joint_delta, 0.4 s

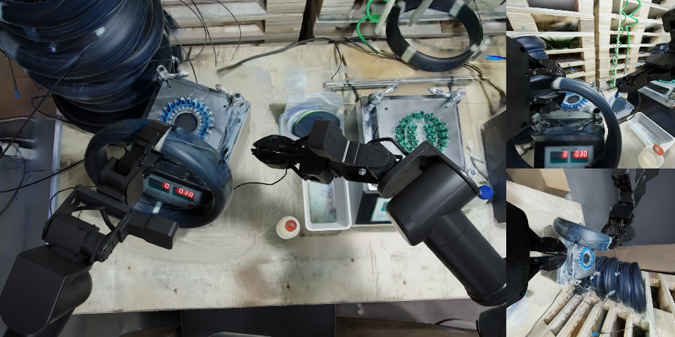R joints -15 -40 27 -129 -26 48 35, 402 -1 323, 27 82 -51, 95 -32 0, 6. L joints 26 42 3 -144 -53 7 -41, 422 185 366, 80 -38 -47, -43 19 -88, 38. Camera 197 16 1097, 21 0 -98, -2 -100 0

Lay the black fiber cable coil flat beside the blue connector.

R507500502489500503491494 L642499613509528402659462
